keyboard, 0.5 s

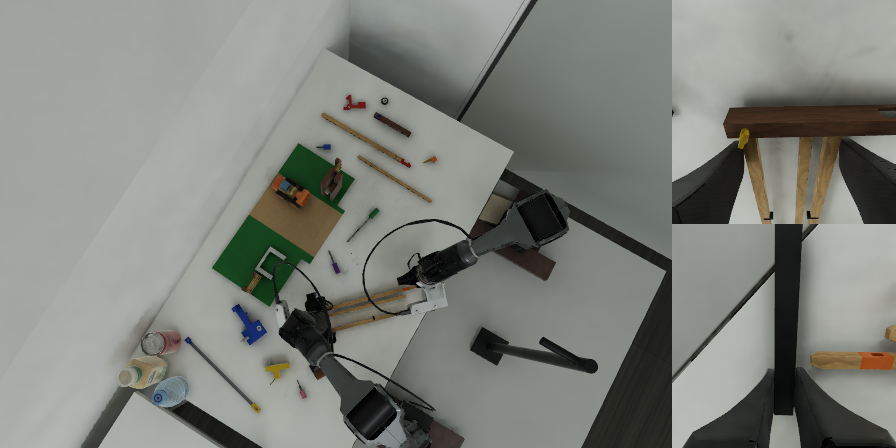R 228 1420 103, 2 100 0, -97 2 -24, 12. L -21 1412 -11, 28 96 6, -24 1 97, 65. Camera 1440, 0 99 17, 100 0 0

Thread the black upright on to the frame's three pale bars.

R> x12 L> x40
